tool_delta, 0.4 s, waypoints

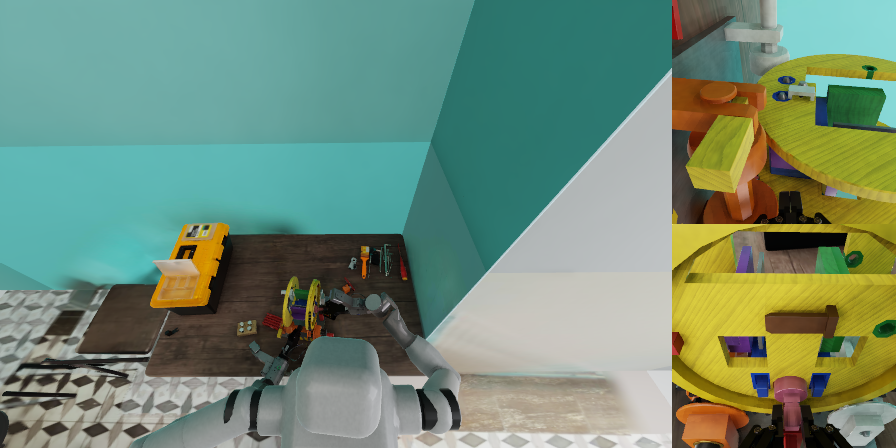R -75 1082 415, -86 49 12, 14 0 99, 14. L -162 1085 342, 39 13 91, -2 -99 15, 0. Camera 1192, -1 77 64, 100 1 0

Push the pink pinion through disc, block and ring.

R504500505500500500486 L500500500500500500500
